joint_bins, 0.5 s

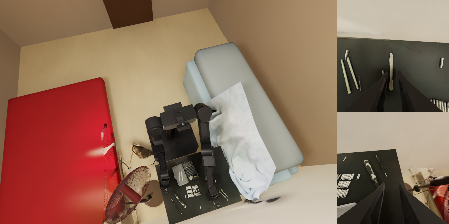R joints -10 1 -3 -102 0 -6 58, 492 -245 91, 81 -11 -58, -16 -99 -3, 33. L joints 49 3 -22 41 13 19 -62, 659 114 27, 46 5 -89, 4 -100 -3, 24. Camera 384 -202 1591, -37 11 -92, 30 96 0

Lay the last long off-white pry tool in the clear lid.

128 128 128 128 128 128 128 85 128 127 127 129 129 129 128 65
